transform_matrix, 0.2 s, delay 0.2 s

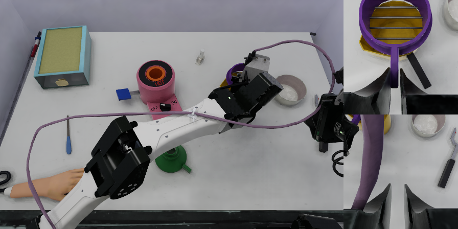R 248 -318 223, 82 7 -57, 8 -100 0, 14. L 384 -194 115, 80 -27 -53, -32 -95 0, 10. Camera -35 16 727, 51 -1 -86, -1 -100 1
right matrix: 0.565 0.083 0.821 0.248 0.050 -0.997 0.067 -0.318 0.823 0.003 -0.568 0.223; gripper: 0.014
left matrix: 0.503 -0.321 0.803 0.384 -0.169 -0.947 -0.273 -0.194 0.848 0.002 -0.530 0.115; gripper: 0.010

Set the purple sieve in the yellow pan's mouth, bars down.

left matrix: 0.505 -0.320 0.801 0.384 -0.174 -0.947 -0.269 -0.192 0.845 -0.003 -0.534 0.109; gripper: 0.000
